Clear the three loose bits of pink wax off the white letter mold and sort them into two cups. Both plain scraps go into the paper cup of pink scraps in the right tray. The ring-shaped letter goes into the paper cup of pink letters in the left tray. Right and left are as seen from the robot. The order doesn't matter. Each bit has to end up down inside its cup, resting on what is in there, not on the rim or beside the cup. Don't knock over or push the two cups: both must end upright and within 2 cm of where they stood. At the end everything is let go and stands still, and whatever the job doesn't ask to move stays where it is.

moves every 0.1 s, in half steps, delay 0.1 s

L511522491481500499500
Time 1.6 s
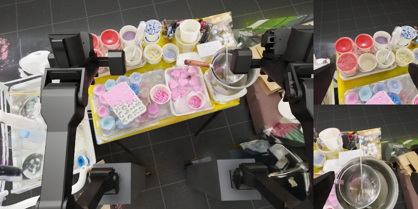C573 R570635332496565576600500505087 L456635329498564577600500503086

L523546480461500497500
L542576464442500496500
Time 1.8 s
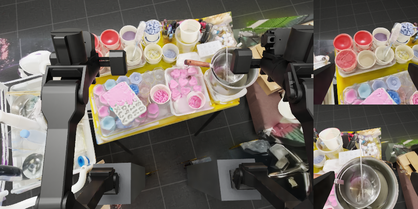C573 R570635332496565576600500505087 L458639327499573568600499502086

L552600454429498497500
L554604450425498498500
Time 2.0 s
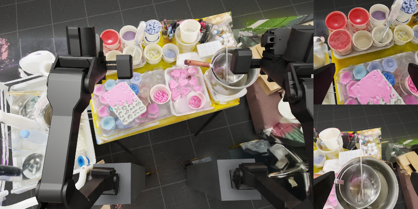C573 R570635332496565576600500505087 L465651321499590543600499503086

L549598453425498498500
L538572466436500498500
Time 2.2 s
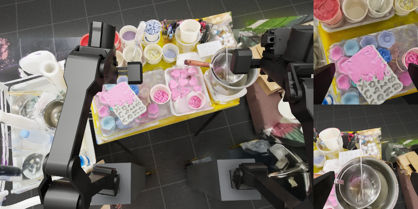C573 R570635332496565576600500505087 L469660317499598519600500504086

L527550475448500498500
L514522487474500499500
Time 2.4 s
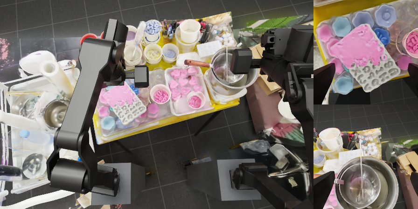C573 R570635332496565576600500505087 L471664315500600506600500504086

L504508495490498499500
hold
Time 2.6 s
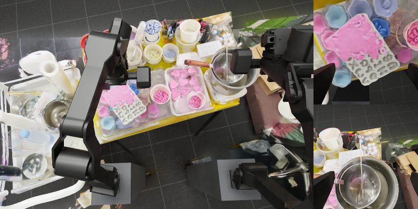C573 R570635332496565576600500505087 L472665314500600502600500504086

hold
hold
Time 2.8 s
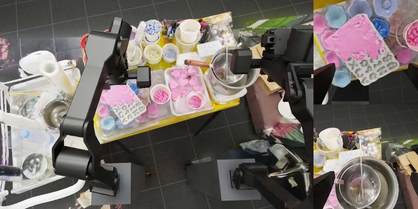C573 R570635332496565576600500505087 L472665314500600501600500504086

hold
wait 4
L496512498500482500460
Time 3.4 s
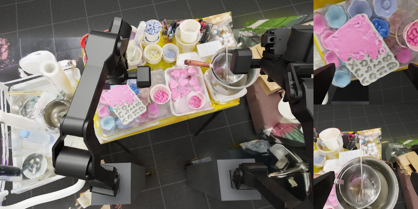C573 R570635332496565576600500505087 L472665314500600501600500506079

L494524497500464500460
L491546492497444499460
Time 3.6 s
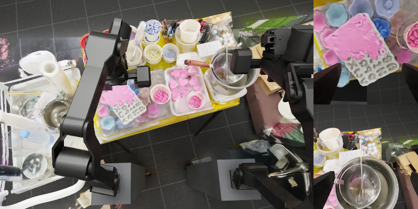C573 R570635332496565576600500505087 L471668314500600501598500521039

L487558489496432498468
L486562487495428499490
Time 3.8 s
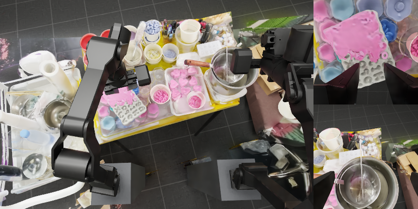C573 R569635332496565576600500505087 L470673313499600500592501538023

L487554489497428499495
L491540492497440499500
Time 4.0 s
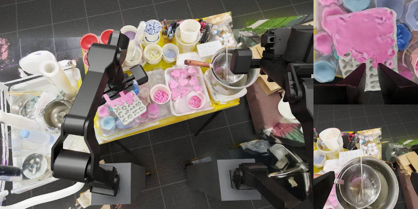C573 R569635332496565576600500505087 L468678312499600498580502560019

L493528492497450499500
L498514497499474498500
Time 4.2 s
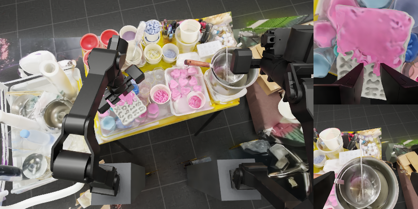C573 R569635332496565576600500505087 L468681311499600497566502575018

L500504500500492500500
hold
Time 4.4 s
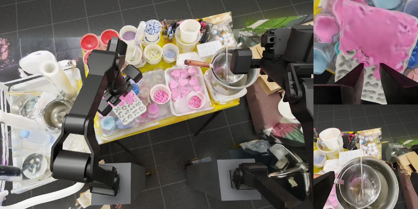C573 R569635332496565576600500505087 L468682311500600497564502577018

hold
hold
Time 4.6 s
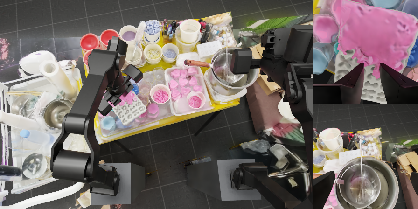C573 R569635332496565576600500505087 L468682311500600497564502577018

hold
L499514498
L501528497499500498500
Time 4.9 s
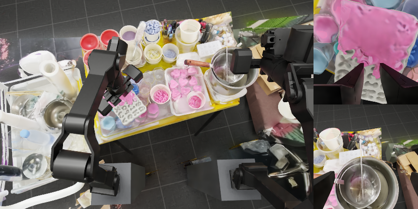C573 R569635332496565576600500505087 L468682311500600497564502577018

L499528498
L499524498
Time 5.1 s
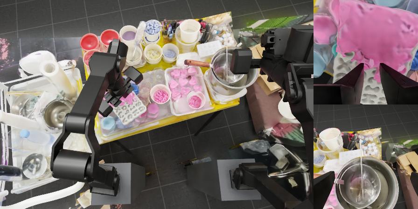C573 R569635332496565576600500505087 L468686310500600497564502577018

L500516500
L502508499
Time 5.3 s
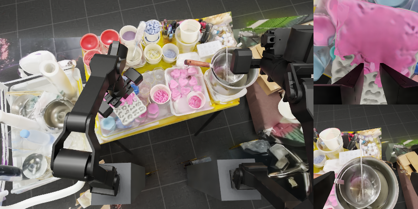C573 R569635332496565576600500505087 L468687310500600497564502577018

L500502500500500500482
L500502500500502500482
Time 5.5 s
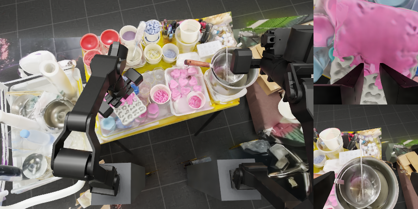C573 R569635332496565576600500505087 L468687311500600497564502577005

L499502498500502500495
hold
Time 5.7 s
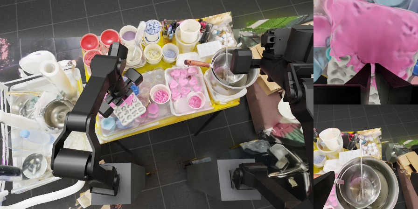C573 R569635332496565576600500505087 L468687311500600497565502576003

hold
hold
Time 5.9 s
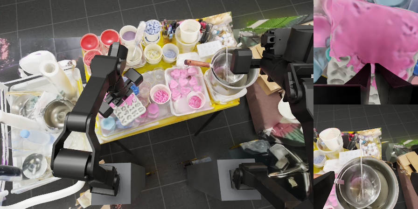C573 R569635332496565576600500505087 L468687310500600497565502576003

L499488498
L500476500
L504464502
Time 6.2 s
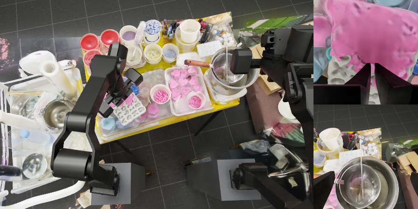C573 R569635332496565576600500505087 L468685310500600496565502576003

L509456504
L506472503
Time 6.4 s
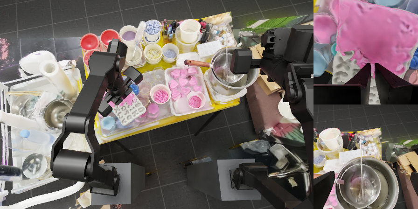C573 R569635332496565576600500505087 L468681310500600497565502576003

L503490501
hold
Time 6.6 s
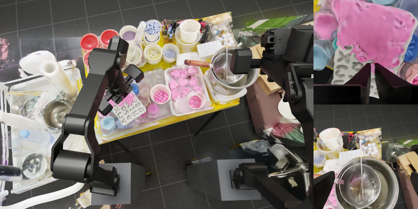C573 R569635332496565576600500505087 L469680310500600497565502576003

hold
hold
